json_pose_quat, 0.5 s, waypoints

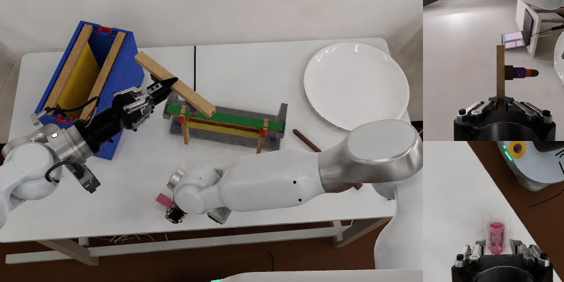R 381 113 27, 13 23 -97, -85 53 1, 45. L 511 88 438, 58 -81 0, 0 0 -100, 14. Camera 108 26 1081, 40 -1 -91, -2 -100 0
{"right": {"position": [0.381, 0.113, 0.027], "rotation": [0.112, -0.482, 0.866, 0.069], "gripper": 0.045}, "left": {"position": [0.511, 0.088, 0.438], "rotation": [0.214, -0.217, 0.673, -0.674], "gripper": 0.014}}

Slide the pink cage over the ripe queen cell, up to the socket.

{"right": {"position": [0.384, 0.116, 0.015], "rotation": [0.113, -0.485, 0.864, 0.066], "gripper": 0.046}, "left": {"rotation": [0.214, -0.216, 0.673, -0.674], "gripper": 0.000}}
